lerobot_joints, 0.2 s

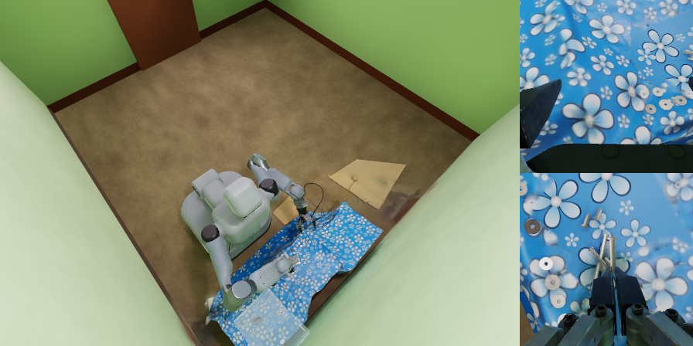R joints -135 -75 81 108 109 -31 10, 375 86 72, 10 33 -94, 96 -28 0, 3. L joints 121 -72 -71 -135 -26 29 34, 295 320 108, 77 -26 -59, -29 -96 4, 101. Camera 440 -253 1860, -36 31 -88, 66 76 0
{"right_j1.pos": -135.3, "right_j2.pos": -75.5, "right_j3.pos": 81.1, "right_j4.pos": 108.0, "right_j5.pos": 109.0, "right_j6.pos": -31.5, "right_j7.pos": 10.4, "right_grip.pos": 3, "left_j1.pos": 121.3, "left_j2.pos": -71.6, "left_j3.pos": -70.8, "left_j4.pos": -134.6, "left_j5.pos": -25.8, "left_j6.pos": 29.3, "left_j7.pos": 33.5, "left_grip.pos": 100}

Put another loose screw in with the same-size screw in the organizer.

{"right_j1.pos": -130.3, "right_j2.pos": -72.7, "right_j3.pos": 76.1, "right_j4.pos": 110.7, "right_j5.pos": 107.3, "right_j6.pos": -28.7, "right_j7.pos": 6.2, "right_grip.pos": 1, "left_j1.pos": 121.3, "left_j2.pos": -71.6, "left_j3.pos": -70.8, "left_j4.pos": -134.6, "left_j5.pos": -25.8, "left_j6.pos": 29.3, "left_j7.pos": 33.5, "left_grip.pos": 100}
